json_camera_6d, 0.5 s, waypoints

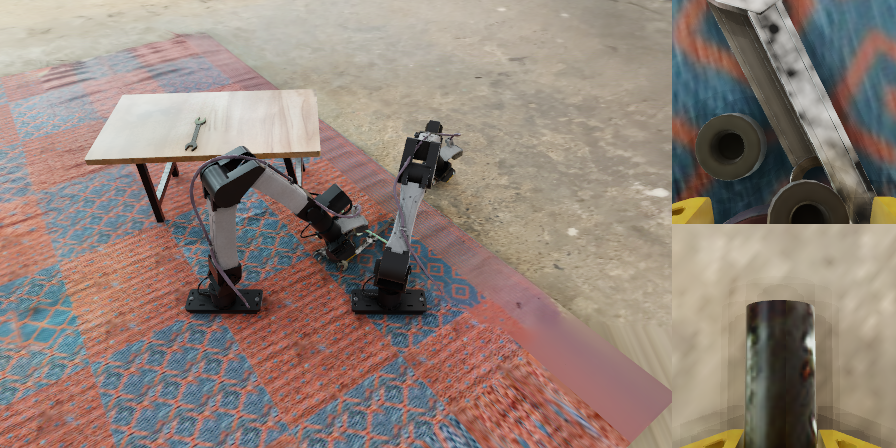R 386 -175 1612, 49 37 79, 56 56 -61, 22. L 32 69 1334, 47 50 72, 35 64 -68, 51. Camera 990, 0 -73 -68
{"right": {"position": [0.386, -0.175, 1.612], "rotation": [0.666, -0.743, -0.066, 0.561, 0.557, -0.612], "gripper": 0.022}, "left": {"position": [0.032, 0.069, 1.334], "rotation": [0.806, -0.579, -0.124, 0.355, 0.641, -0.681], "gripper": 0.051}}

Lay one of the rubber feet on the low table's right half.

{"right": {"position": [0.386, -0.175, 1.612], "rotation": [0.666, -0.743, -0.066, 0.561, 0.557, -0.612], "gripper": 0.019}, "left": {"position": [0.034, 0.069, 1.333], "rotation": [0.803, -0.578, -0.143, 0.339, 0.642, -0.688], "gripper": 0.051}}
